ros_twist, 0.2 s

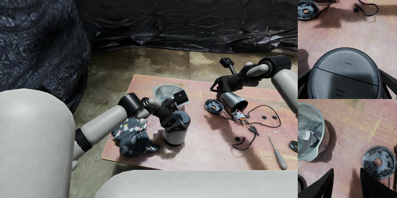R 571 -253 182, 48 35 -80, 36 -92 -19, 38. L 422 -72 142, 6 -77 -63, -99 -13 7, 87. Base. Camera 64 59 636, 70 0 -72, 0 -100 1

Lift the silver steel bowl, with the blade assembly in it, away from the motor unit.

right_twist: {linear: {x: -0.036, y: -0.062, z: 0.000}, angular: {x: 0.02, y: 0.01, z: -0.02}}
right_gripper: {position: 0.038}
left_twist: {linear: {x: 0.027, y: -0.047, z: 0.016}, angular: {x: -0.01, y: -0.04, z: 0.01}}
left_gripper: {position: 0.046}
cmd_vel: {linear: {x: 0.000, y: 0.000}, angular: {z: -0.01}}
